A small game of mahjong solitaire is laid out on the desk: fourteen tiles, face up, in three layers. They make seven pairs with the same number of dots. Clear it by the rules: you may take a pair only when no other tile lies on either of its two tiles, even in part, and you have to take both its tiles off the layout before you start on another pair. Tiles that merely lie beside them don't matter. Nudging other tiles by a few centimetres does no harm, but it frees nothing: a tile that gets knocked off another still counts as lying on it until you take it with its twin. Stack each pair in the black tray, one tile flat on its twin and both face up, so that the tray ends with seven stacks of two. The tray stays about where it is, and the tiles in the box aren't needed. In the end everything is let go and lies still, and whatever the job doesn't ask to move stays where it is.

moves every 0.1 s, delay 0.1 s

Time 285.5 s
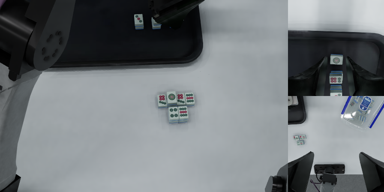C565 R567602348501587549600499500087 L520673378557582505508500400034

hold
L500495500
L500490500
L499478500
L500465500
L500449489
L499437476
L497444461
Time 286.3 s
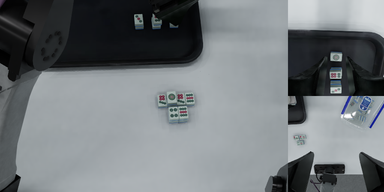C565 R567602348501587549600499500087 L519667377557582504508499400034

L497455453
L499472446
L501485461
L501491468
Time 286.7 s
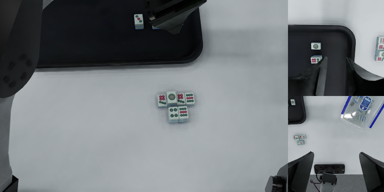C565 R567602348501587549600499500087 L517658360557582500505497400034

L501492471504497499500
L501493464505497499500
L505487475506497498500
L507489477507497497500
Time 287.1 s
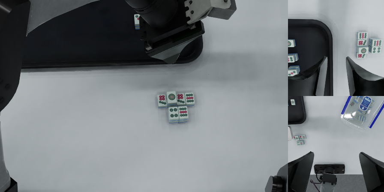C565 R567602348501587549600499500087 L516661347555584497504494400034

L506493479507496497500
L503498474506496497500
L505493484507497497500
L507492491507496496500
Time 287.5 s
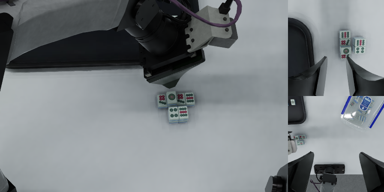C565 R567602348501587549600499500087 L515664337554584497504494400034

L508493496508496496500
L506496493507496497500
L506495494506497497500
L507491499506497496500
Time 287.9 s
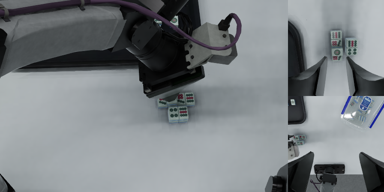C565 R567602348501587549600499500087 L515667333554584498505495400034

L507491503506497496500
L507492505507497496500
L507494505506497497500
L507495505506497497500
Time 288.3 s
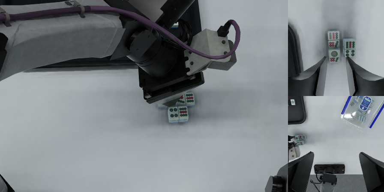C565 R567602348501587549600499500087 L515669333555584499505496400034

L507496505506498497500
L506495504505498497500
L506494504505498498500
L506492505505498498500
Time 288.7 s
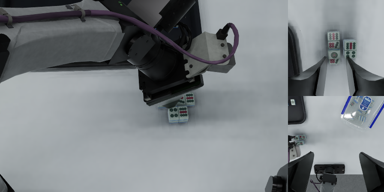C565 R567602348501587549600499500087 L515669333555583500506496400034

L506492505505498498500
L505492504505498498500
L505492504505498498500
L504493503504498498500
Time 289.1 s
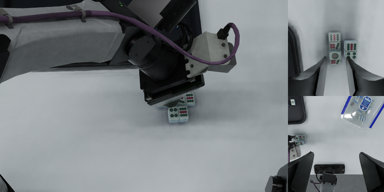C565 R567602348501587549600499500087 L516670333556583502506498400034

L503492503503498498500
L502493503502499498500
L501496502
hold
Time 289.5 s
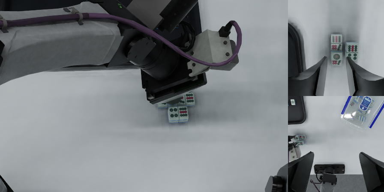C565 R567602348501587549600499500087 L517668334557582505507501400034

hold
hold
L500504500500500500493
L500507500500500500493
L500508500500500500495
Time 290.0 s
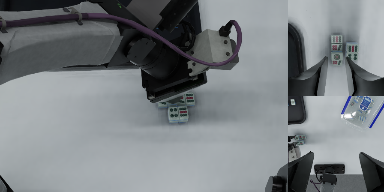C565 R567602348501587549600499500087 L517668334557582505507501400028

L500510500
L500511500
L500513500
L500512500
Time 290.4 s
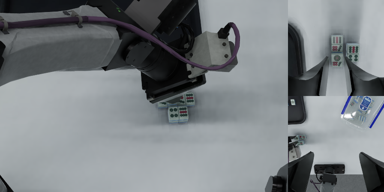C565 R567602348501587549600499500087 L517669334558581506507502400028

L500511500
L499510499
L498511499498500502500
L498511498498500503500
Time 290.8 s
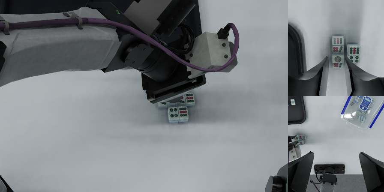C565 R567602348501587549600499500087 L517669334559581506507503400028

L498510498498500503500
L498509499498500502500
L499507499
L499504499
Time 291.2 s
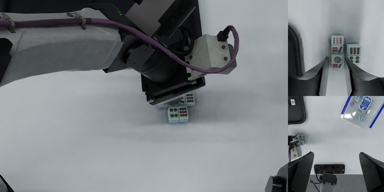C565 R567602348501587549600499500087 L517671334557582505507501400028

hold
hold
hold
hold
L500500500499500500485
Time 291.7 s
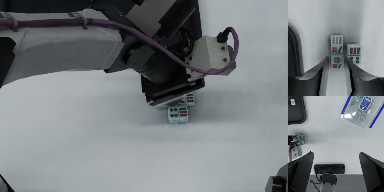C565 R567602348501587549600499500087 L517672334557582505507501400028

L500500500499500500485
L500500500500500500490
L500500500500500500491
L500500500500500500491
L500500500499500500491
L500495500
L500491499
L501482502
L501473505
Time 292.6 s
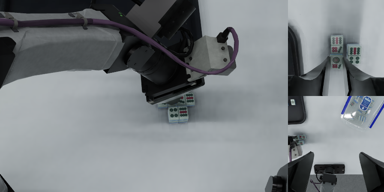C565 R567602348501587549600499500087 L517672334557582505507501400022

L503469519
L502469532
L499476534
L497486534499502502490
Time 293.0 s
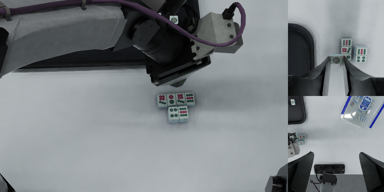C565 R567602348501587549600499500087 L519663344558581508511502401022

L497492532498504502490
L499492535498504502490
L499493538499504501490
L499494538499504501490
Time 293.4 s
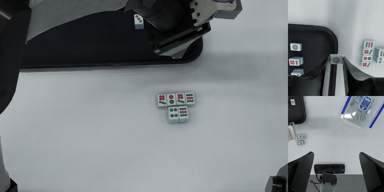C565 R567602348501587549600499500087 L519662357557582508511502401022

L499496536498504500490
L499499535498504500490
L498502531498504500490
L498503525498504501490
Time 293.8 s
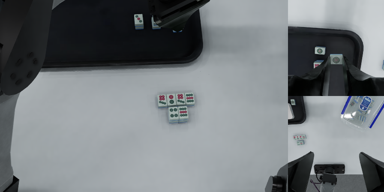C565 R567602348501587549600499500087 L520663371557582508511502401022

L498500513498504501490
L499502508498504500490
L499503506498503500490
L499505508498503500490
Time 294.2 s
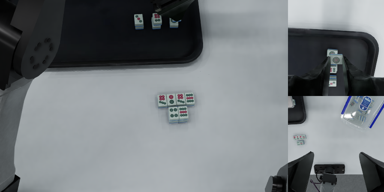C565 R567602348501587549600499500087 L520665376557582507510501400022

L498505509
L498501505
L498500502
L499500500
